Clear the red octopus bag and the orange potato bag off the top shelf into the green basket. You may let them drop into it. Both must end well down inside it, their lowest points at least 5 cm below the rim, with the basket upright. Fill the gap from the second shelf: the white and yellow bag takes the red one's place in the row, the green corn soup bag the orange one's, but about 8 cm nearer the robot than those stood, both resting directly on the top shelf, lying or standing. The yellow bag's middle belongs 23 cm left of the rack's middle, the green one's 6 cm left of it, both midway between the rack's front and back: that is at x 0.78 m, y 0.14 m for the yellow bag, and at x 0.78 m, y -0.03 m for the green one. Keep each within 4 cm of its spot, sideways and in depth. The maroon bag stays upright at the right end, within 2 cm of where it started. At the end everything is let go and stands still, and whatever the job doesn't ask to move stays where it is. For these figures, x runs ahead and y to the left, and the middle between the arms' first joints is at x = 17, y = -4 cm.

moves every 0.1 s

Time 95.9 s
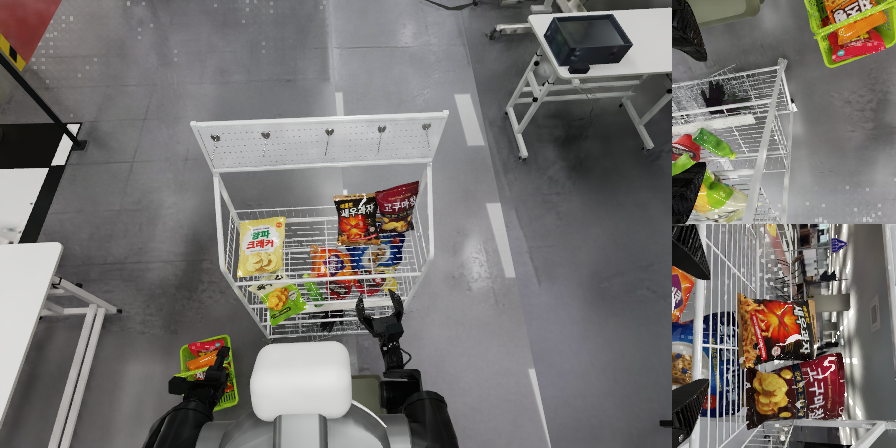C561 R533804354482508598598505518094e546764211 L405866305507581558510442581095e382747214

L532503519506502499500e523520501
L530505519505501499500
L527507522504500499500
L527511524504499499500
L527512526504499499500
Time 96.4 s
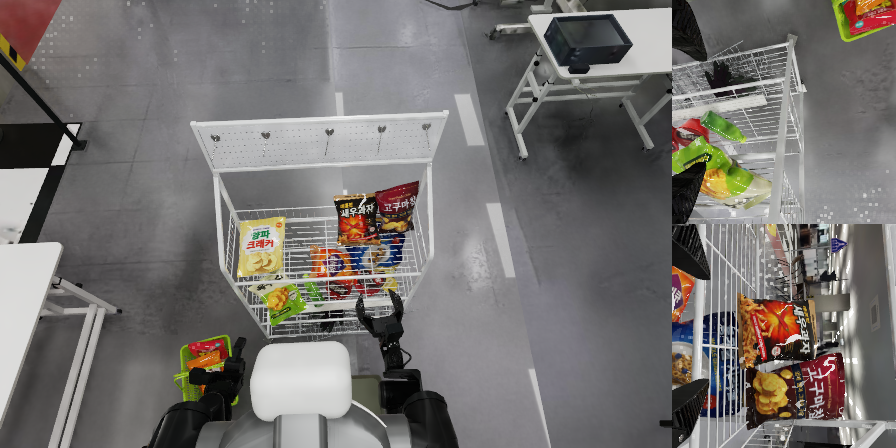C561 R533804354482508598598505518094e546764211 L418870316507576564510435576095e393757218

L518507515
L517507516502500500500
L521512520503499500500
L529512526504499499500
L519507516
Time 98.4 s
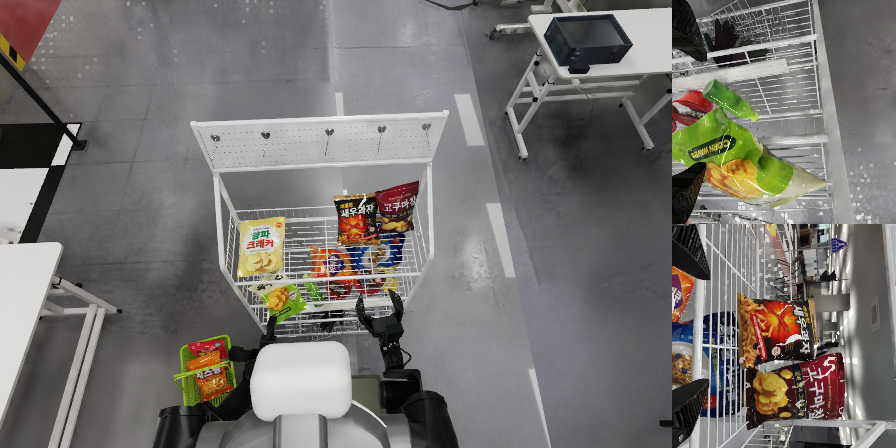C561 R533804354482508598598505518094e546764211 L442884340506569572506428569095e422769244

L506501504e501499510
L505499502e498499507
L500499502
hold
hold
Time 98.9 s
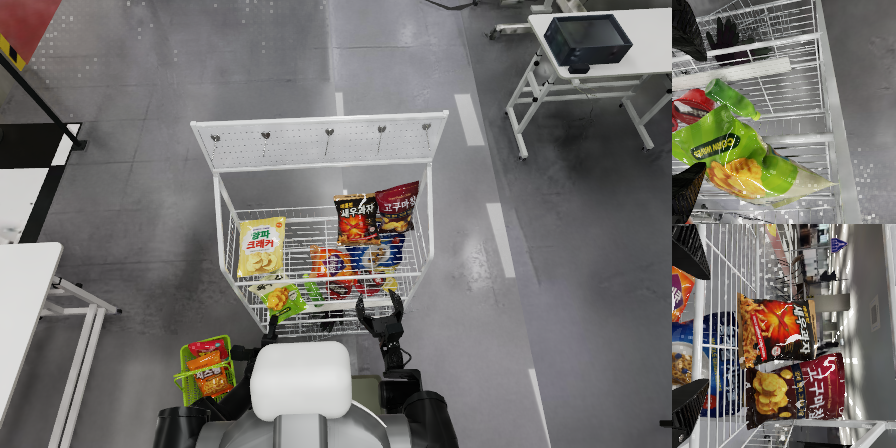C561 R533804354482508598598505518094e546764211 L443884341506569572506428569095e422768247

hold
hold
L500500515
L500500529
L503497535
L505497529
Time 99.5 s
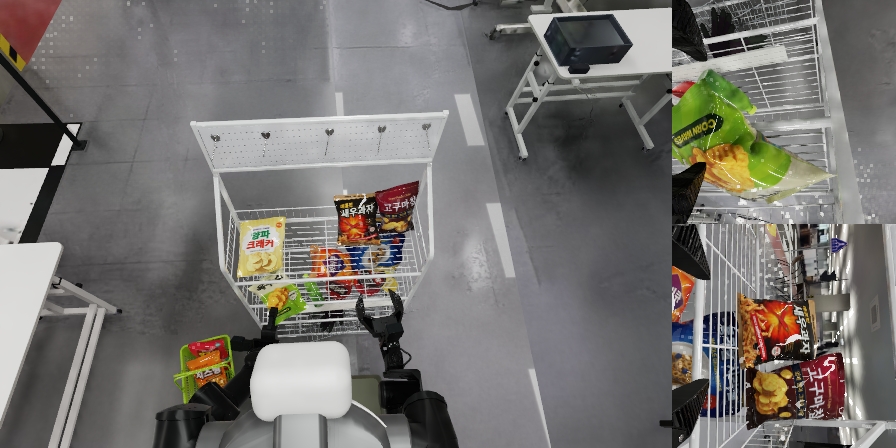C561 R533804354482508598598505518094e546764211 L442884350506569572506428569095e426767256

L503499519
L503498515
L503499508501500500483
L504499503501500500483e508497508
L504500500500500500485
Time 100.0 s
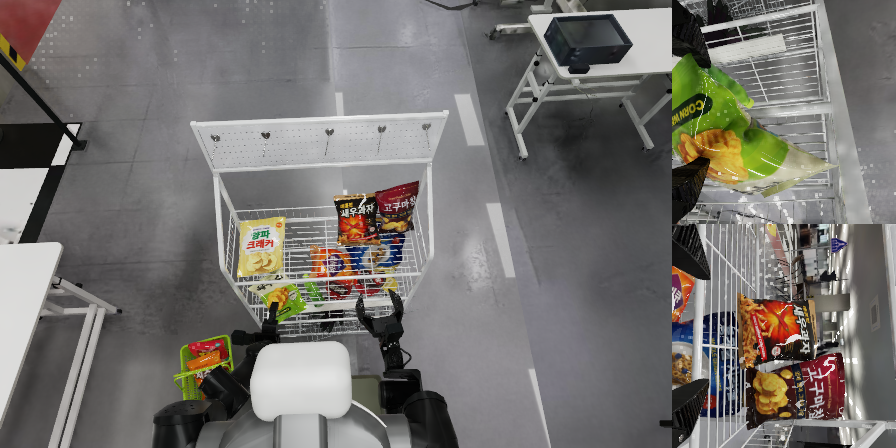C561 R533804354482508598598505518094e546764211 L442884355506568573506427568083e432764265

L502500500500500500492
L502501498
L502501498
L501502498
L500502498
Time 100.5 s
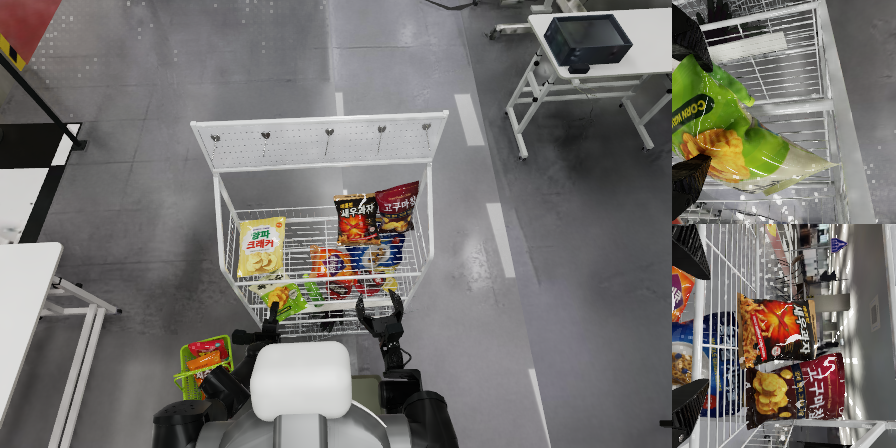C561 R533804354482508598598505518094e546764211 L442884355506568573506427568079e432764265

L501501498499500500462
L501501498499500500462
L499503497499500500467
L498504496499500500476
L499503496499500501477
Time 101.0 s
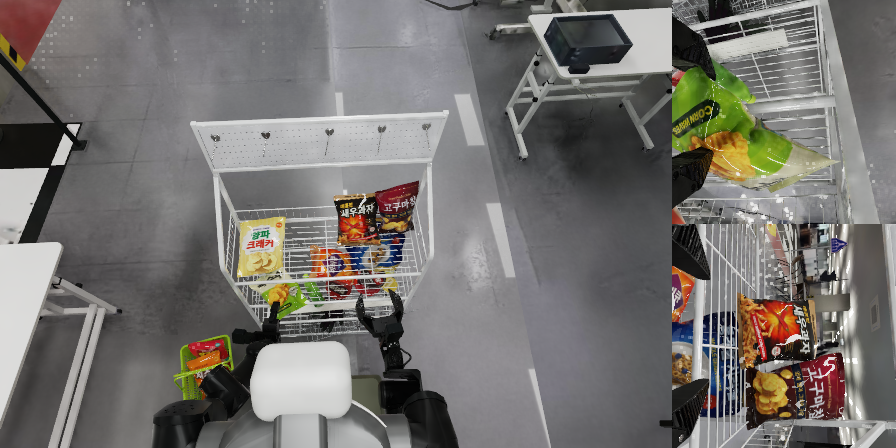C561 R533804354482508598598505518094e546764211 L443883356507568573506426567065e432764265

L499503496499499501477
L499503495
L499503496
L499504496
L499504496
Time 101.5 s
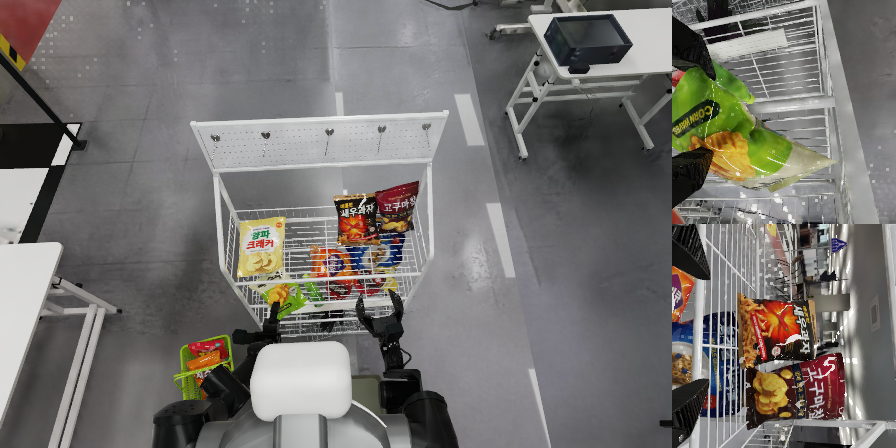C561 R533804354482508598598505518094e546764211 L443883356506567574506426567065e432764265

L499503496e497501498
L499499495e484507484
L499496493500501500490
L499488490503501499490
L499481490504500500490
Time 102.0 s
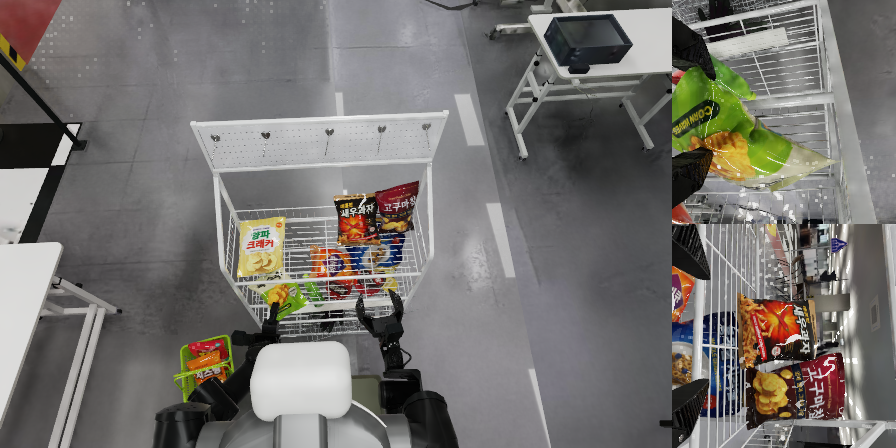C561 R533804354482508598598505518094e546764211 L443879354506566575506425566065e424767256

L504476483504500499490
L509473476505500499490
L508478476504500499490
L508484479502500499490
L503491490
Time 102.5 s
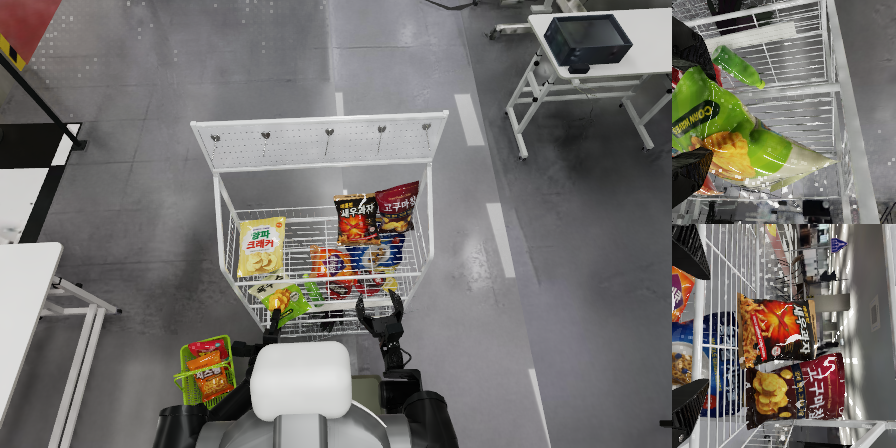C561 R533804354482508598598505518094e546764211 L447868345507561579505421561065e415768240

L501497497
hold
hold
hold
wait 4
L500495485500503500490
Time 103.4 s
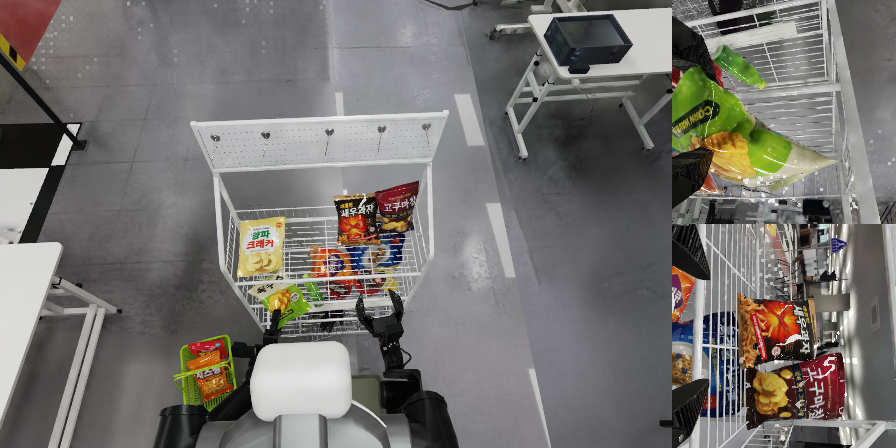C561 R533804354482508598598505518094e546764211 L447867344508560579505420560065e413768238

L501491471499505500490
L499492461498506501490
L501495474498504500490
L501495475498504500490
L502490470499505500490
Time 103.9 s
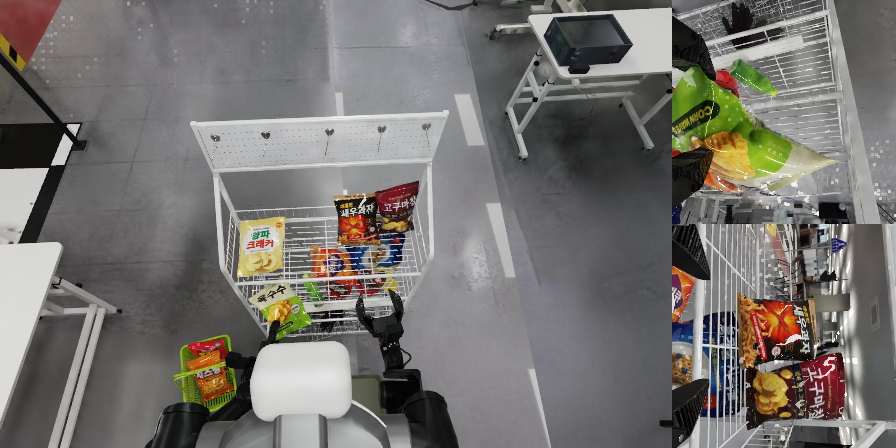C561 R533804354482508598598505518094e546764211 L447862331514562577510421561065e404764228

L501491462498506500490
L501497474498503500490
L501494476499503501490e491492483
L504487471499505500490
L502488466498506500490
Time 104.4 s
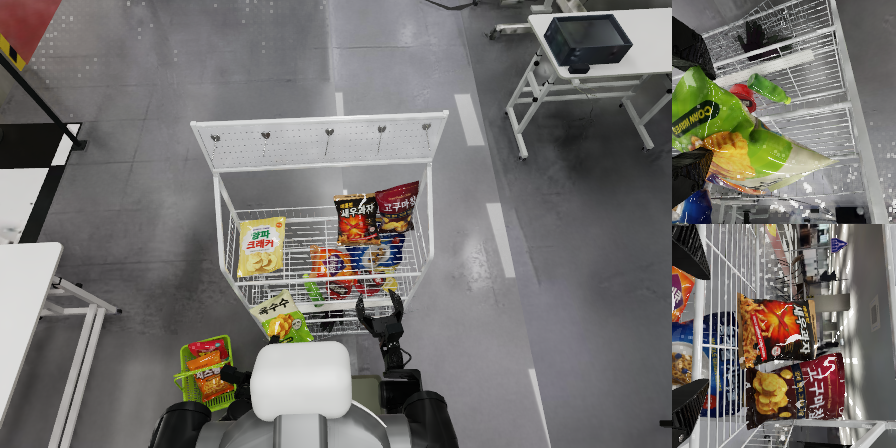C561 R533804354482508598598505518094e546764211 L449857316519563575516423562065e395758218

L502479471498507500490
L505468474498507500490
L508457484499507500490
L511452492499507499490
L511447498500507499490e478479494
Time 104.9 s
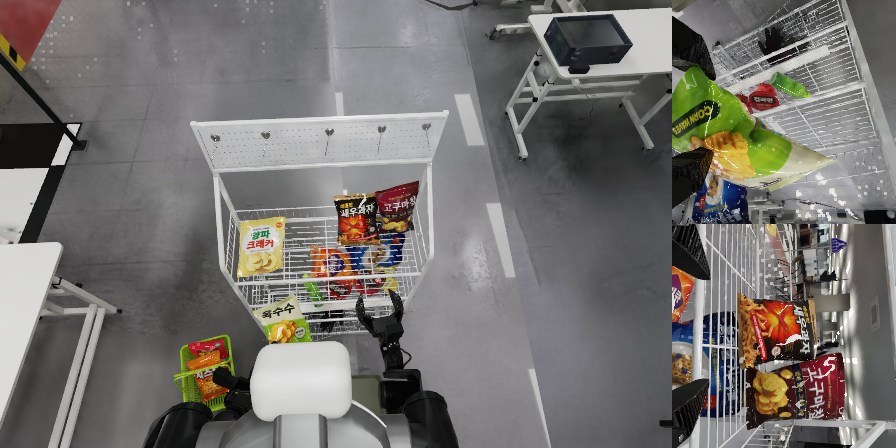C561 R533804354482508598598505518094e546764211 L453837308529565570523424561065e382748214

L509447500500507500490e480479495
L510447500500506500490
L510447500500507500490
L513451506499507499490
L514455512499507500490
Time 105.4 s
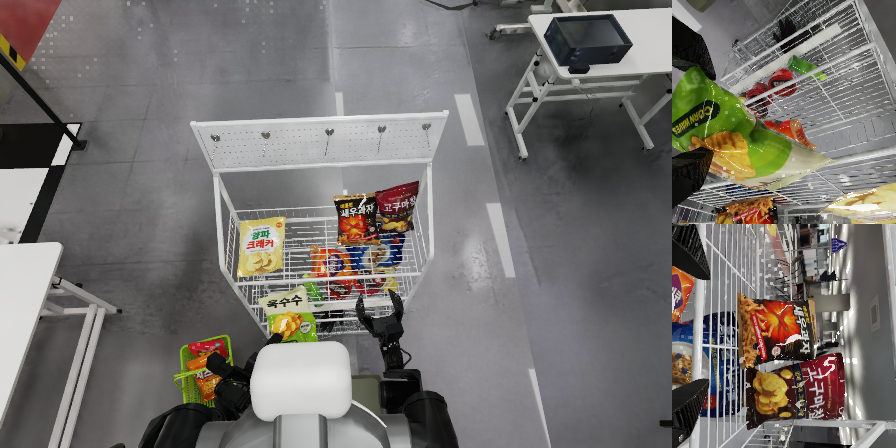C561 R533804354482508598598505518094e546764211 L458811310537567565530426559065e374740216

L520461524500507499490
L523467534501506499490
L520475539501504499490e514523520
L519482537501504499490
L514488535500503499490
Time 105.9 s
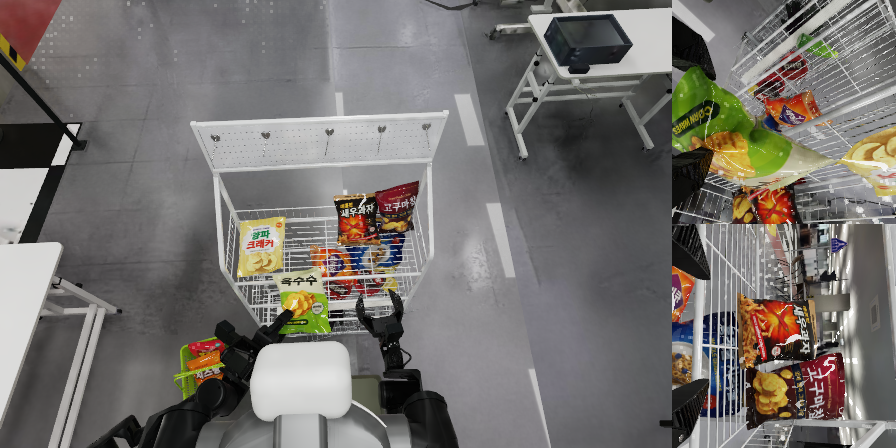C561 R533804354482508598598505518094e546764211 L467799325543568560536426557065e377746227

L512492536
L510495538500502499490
L511497536
L508498538500501500490e518514525
L509501537499502499490
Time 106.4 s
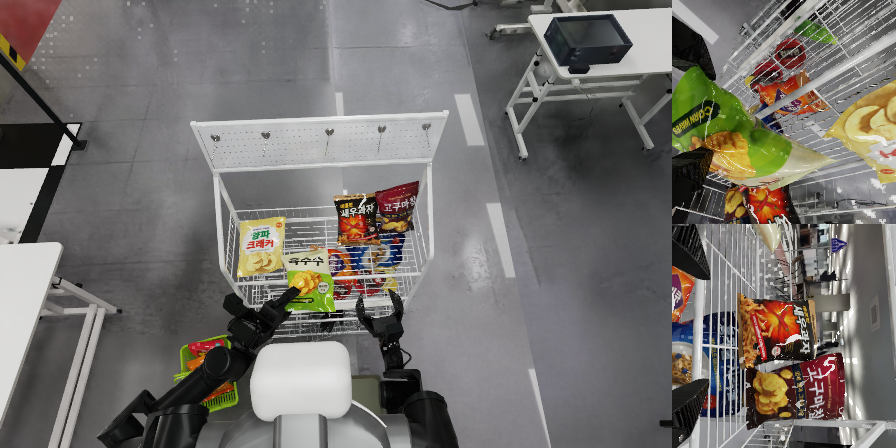C561 R533804354482508598598505518094e546764211 L471799342546568557538427557065e384753239

L507501538
L505502538500500499490
L506506536499501499490
L505506529
L504507530499500500490
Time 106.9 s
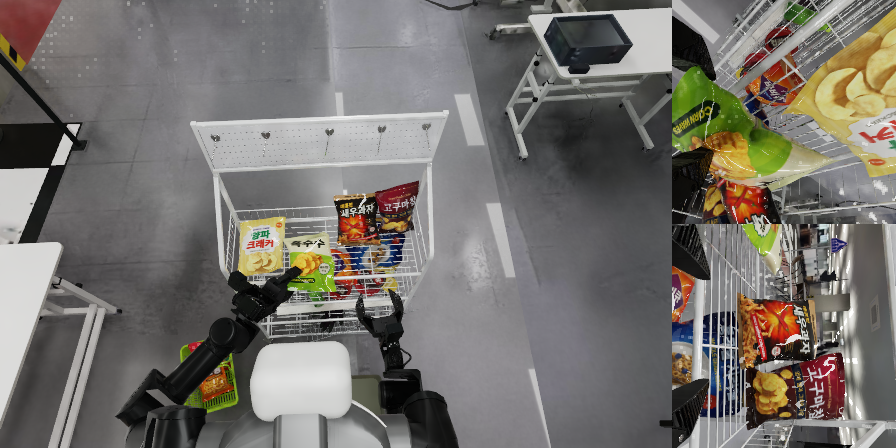C561 R533804354482508598598505518094e546764211 L472802360546569556538428558065e390756252

L505510530498501499490
L504507524
L503506520e514503513
L505509516499500499490e514503511
L502508517
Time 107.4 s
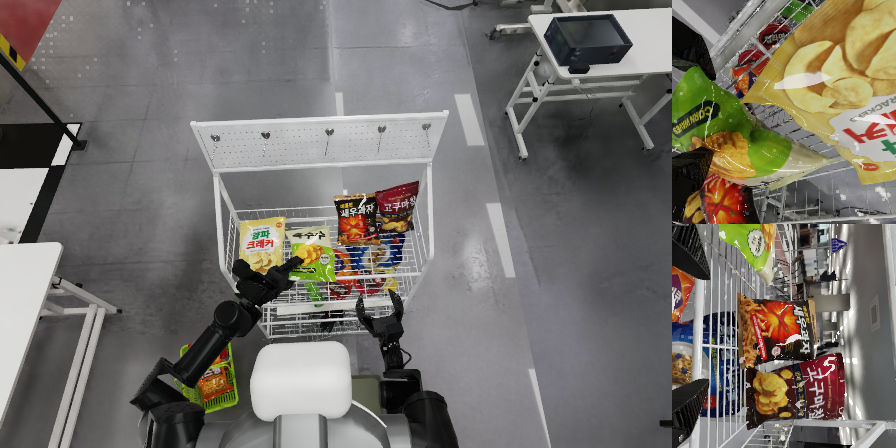C561 R533804354482508598598505518094e546764211 L472807370546570554538429559065e396757260

L503504514
L504505509
L504505506
L504505505
L504504505
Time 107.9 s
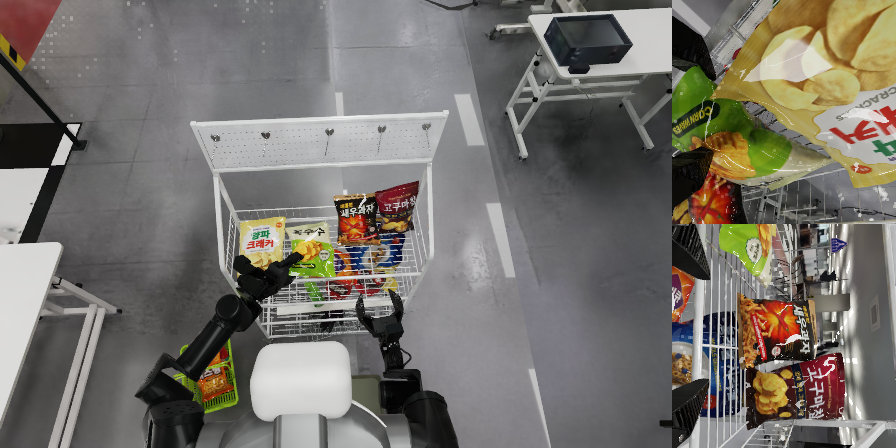C561 R533804354482508598598505518094e546764211 L471810375546570554538429560065e398756264

L504503505
L504501503
L504502502
L504503502
L504502501
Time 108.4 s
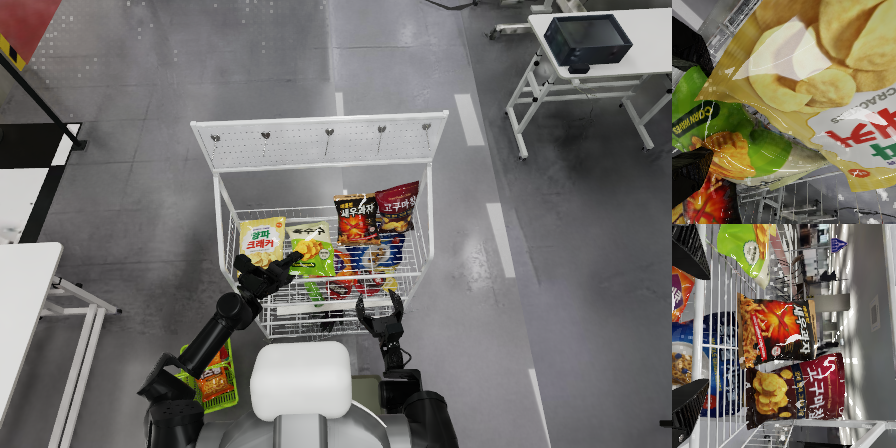C561 R533804354482508598598505518094e546764211 L471812376546570554538429560065e399756265

L504500500
L504499500
L504499500
L504499500
L503500499
L503500499
L503500500
L502500500
L502499500
L502499500
L502499500
L502499500
L502499500
L502499500
hold
